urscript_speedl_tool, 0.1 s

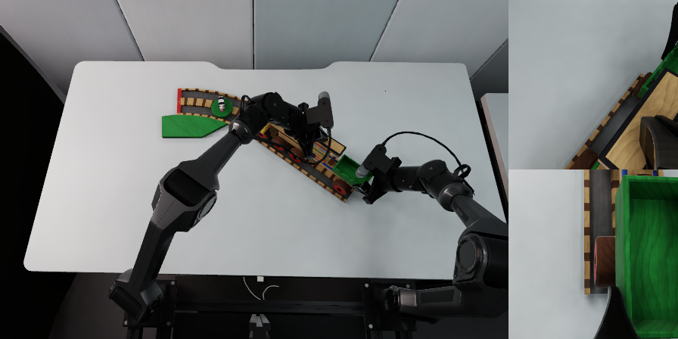R 291 860 311, -39 87 32, 63 0 78, 52. L 175 781 397, 70 71 6, 6 2 -100, 0. Camera 954, 0 93 37, 100 0 0

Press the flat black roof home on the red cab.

speedl(in_tool([-0.007, -0.009, -0.009, -0.05, -0.03, 0.02]), a=5) # right
rq_move(163) # right
speedl(in_tool([0.000, 0.000, 0.000, 0.00, 0.00, 0.00]), a=5) # left
rq_move(255) # left
